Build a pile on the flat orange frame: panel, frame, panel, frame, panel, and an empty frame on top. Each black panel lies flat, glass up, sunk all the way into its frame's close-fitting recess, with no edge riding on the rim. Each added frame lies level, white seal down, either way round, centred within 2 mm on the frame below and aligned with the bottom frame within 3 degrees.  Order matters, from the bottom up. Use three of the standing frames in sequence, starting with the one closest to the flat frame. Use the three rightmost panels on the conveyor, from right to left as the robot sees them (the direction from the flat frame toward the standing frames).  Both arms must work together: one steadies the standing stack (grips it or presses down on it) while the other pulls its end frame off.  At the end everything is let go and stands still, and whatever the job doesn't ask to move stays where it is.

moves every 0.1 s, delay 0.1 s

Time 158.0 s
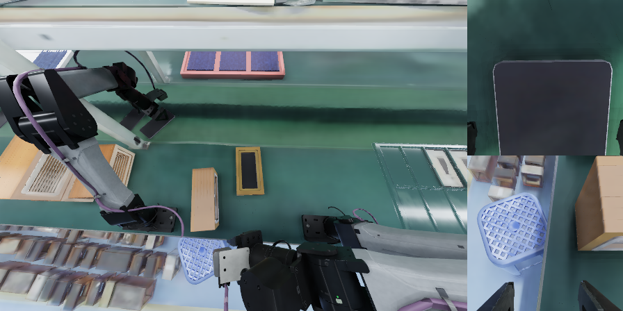C569 R490607220433574495492501600040 L401634359516597520578500437089

L502517495
L502518494
L502518495
L502519495
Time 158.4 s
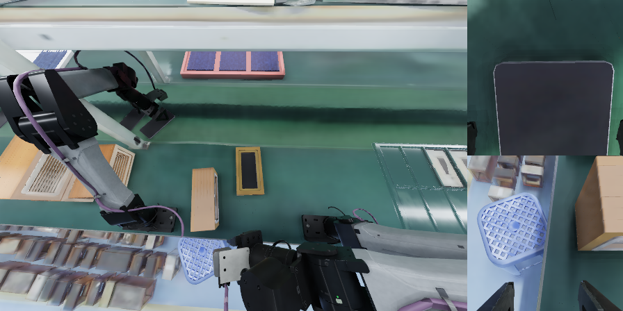C569 R490607220433574495492501600040 L401634359516597521578500437089

L502519495
L502519494
L502519494497500499500
L502518493497500499500
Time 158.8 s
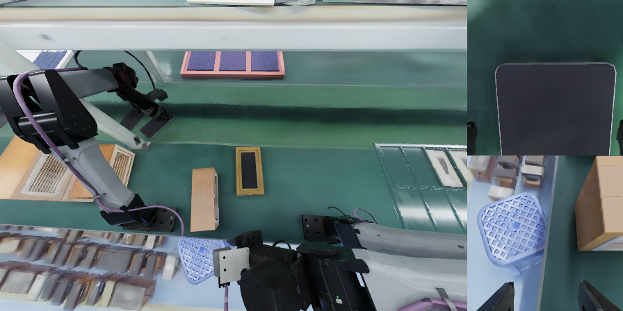C569 R490607220433574495492501600040 L401634360516596521578501437089

L502518494497500499500
L502517494497500499500
L501515495497500499500
L501513496
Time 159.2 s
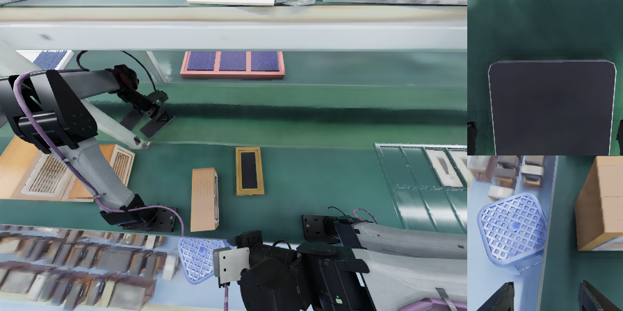C569 R490607220433574495492501600040 L401636359516597521578500437089

L501511497
L501508497
L501503499
L500503498
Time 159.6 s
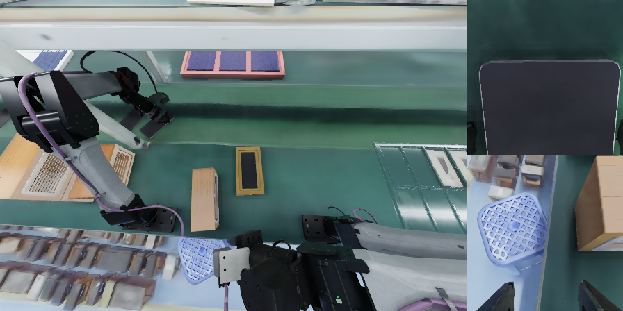C569 R490607220433574495492501600040 L401638358517597520578499437089

L500503498
L500503499
L500503499
L500503499
L500503499
L500502500
L500502499
L500500499
L500498500
L500495500
L500492500
L500488500
L500483500
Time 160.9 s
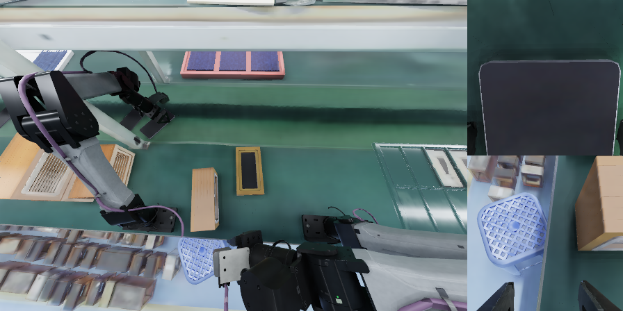C569 R490607220433574495492501600040 L401638358517597519578499437089

L500480500
L499477502
L499479504
L499481504
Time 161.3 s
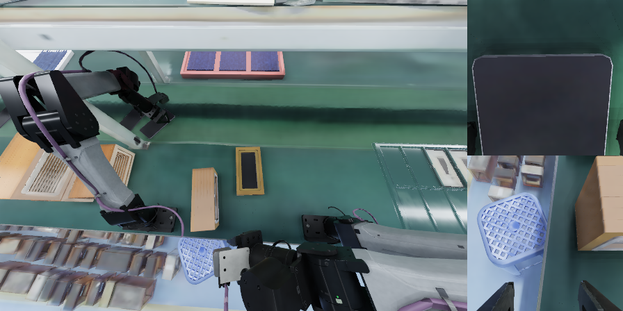C569 R490607220433574495492501600040 L402637357518597517578497437089

L499484504503500501500
L499485505503500501500
L499485505503500501500
L499485505503500501500
L499485505503500501500
L499485505503500501500
L499485505503500501500
L499485505503500501500
L499486504503500501500
